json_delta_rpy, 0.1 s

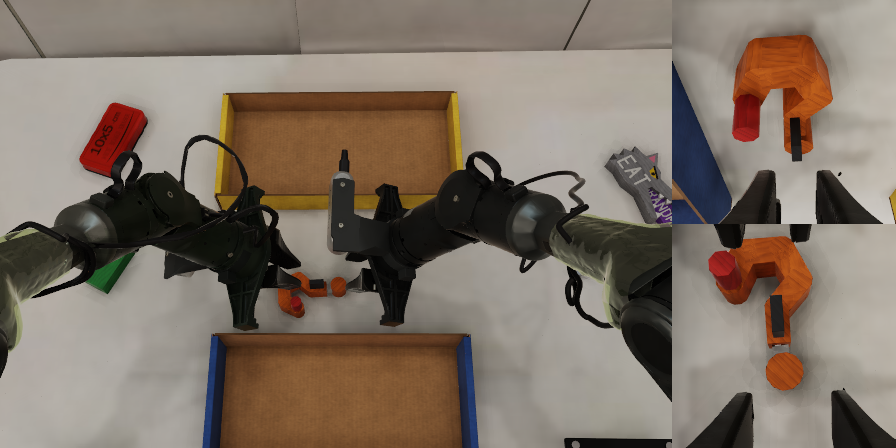R 271 -19 68, 2 50 -87, 100 1 2, 32. L 263 65 85, 0 -54 -84, 100 0 0, 18. Camera -9 -11 857, 40 2 -92, 0 -100 -2

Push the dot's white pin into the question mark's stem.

{"left": {"position": {"x": 0.5, "y": 0.2, "z": 0.3}}}
